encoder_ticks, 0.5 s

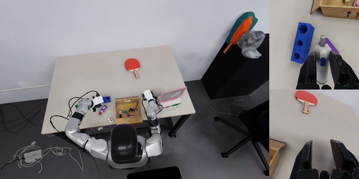R joints -32 -18 0 -11 -22 63 27, 416 -168 126, 92 6 -38, 20 -91 35, 30. L joints -72 72 -76 18 -39 18 -52, 355 198 104, 39 -40 -83, -91 -31 -28, 20. Camera -134 -40 1051, 54 -2 -84, -5 -100 -1
1682,1847,2046,1927,1801,2770,2356,30,1227,2871,1187,2253,1606,2257,1451,20

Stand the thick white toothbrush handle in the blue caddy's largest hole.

1682,1847,2046,1927,1801,2770,2356,30,1321,2868,1296,2243,1420,2251,1654,0
